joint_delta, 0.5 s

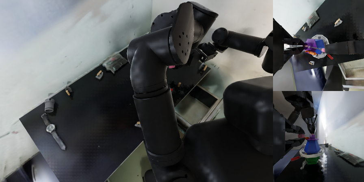R joints 82 -153 -69 -56 -140 71 57, 458 22 203, -26 97 0, 0 0 -100, 16. L joints 37 174 50 -95 48 68 -81, 450 140 230, -3 41 -91, -99 -11 -2, 3. Camera -29 326 767, 54 -12 -83, -21 -98 1

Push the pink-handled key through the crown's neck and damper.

R500500500500500500500484 L497523493473441464473497
